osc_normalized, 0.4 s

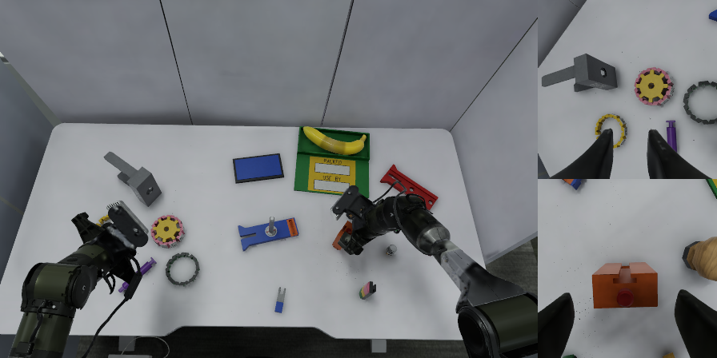R 330 -176 95, 15 21 -97, 81 -59 0, 70. L 244 287 263, 58 -2 -81, -62 -66 -42, 24. Camera 17 27 952, 46 0 -89, 3 -100 2

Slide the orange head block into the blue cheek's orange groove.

[0.016, 0.026, -0.123, 0.000, 0.000, 0.000, -0.40, 0.000, 0.000, 0.000, 0.000, 0.000, 0.000, 0.51]
